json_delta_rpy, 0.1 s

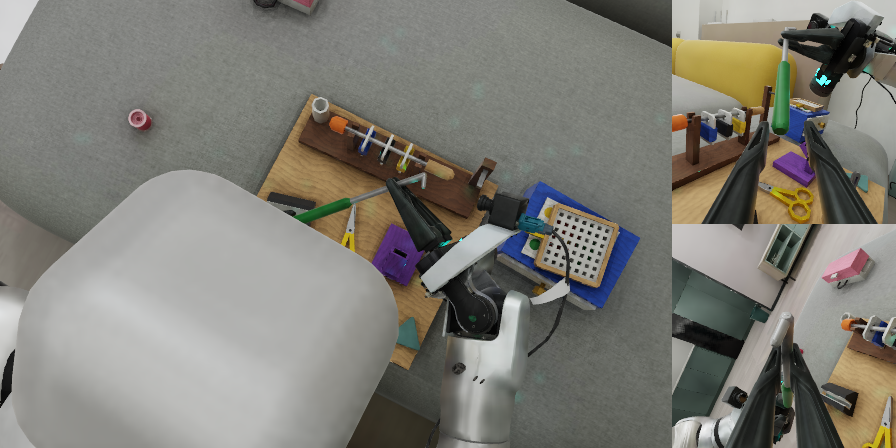R 292 -28 188, 44 89 -10, 46 -32 -83, 6. L 208 66 114, 62 -70 34, -78 -60 19, 25. Camera 114 -53 1007, 14 8 -99, 49 -87 0

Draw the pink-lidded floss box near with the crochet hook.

{"right": {"grip": 0.00}, "left": {"position": {"x": 7.5, "y": -5.5, "z": 3.3}, "rotation": {"roll": 0.5, "pitch": -0.6, "yaw": -0.5}, "grip": 0.60}}
